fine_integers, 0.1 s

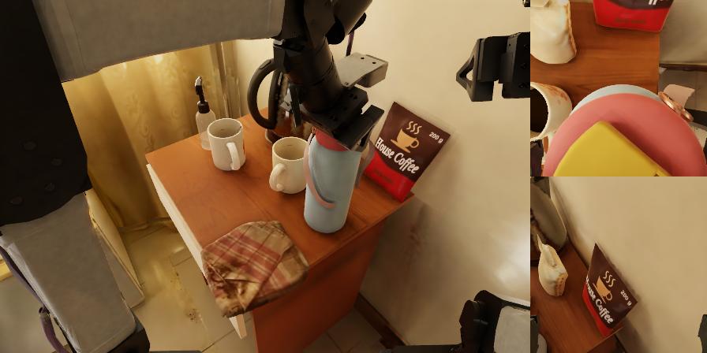R 271 -275 316, 85 0 -53, 0 -100 1, 90. L 292 -79 219, 29 -40 -87, -80 -60 1, 89. Camera -110 31 510, 72 1 -69, -1 -100 -3
27103,-27486,31635,27412,111,15226,8960,29184,-7861,21877,25346,-12603,6550,8856

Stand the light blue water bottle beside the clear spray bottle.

27105,-27483,31655,27406,114,15235,8960,29197,-7873,21883,25342,-12602,6560,8536
